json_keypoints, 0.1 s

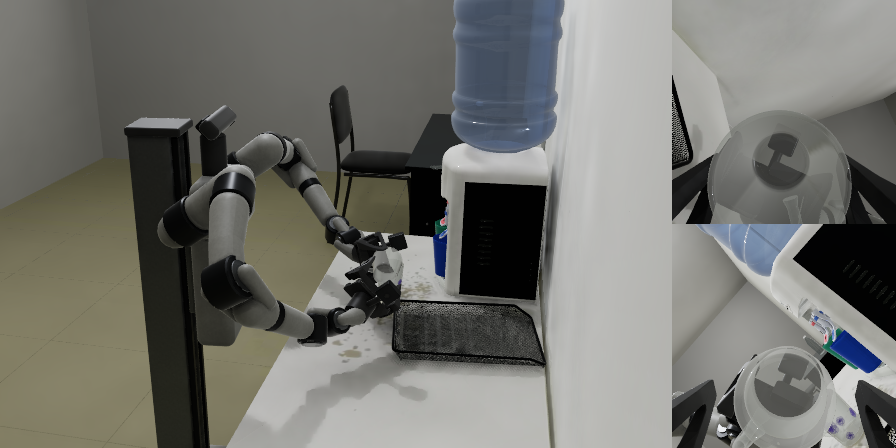R 427 -24 168, 43 81 40, 67 1 -75, 89. L 431 42 170, 53 -83 17, -30 1 95, 72. Base. Camera 486 -1619 873, -10 93 -34, 99 11 0
{"right": {"points": [375.4, -121.3, 120.3, 390.9, -24.6, 208.6, 463.7, -23.7, 127.2]}, "left": {"points": [367.8, 141.4, 149.4, 417.6, 42.0, 214.0, 445.4, 41.5, 126.1]}, "base": [0.0, 0.0, 0.000]}

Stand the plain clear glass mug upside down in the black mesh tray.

{"right": {"points": [379.1, -113.5, 123.5, 396.4, -16.9, 209.7, 465.1, -15.7, 132.8]}, "left": {"points": [367.8, 141.4, 149.3, 418.8, 42.0, 210.2, 444.2, 41.6, 129.6]}}
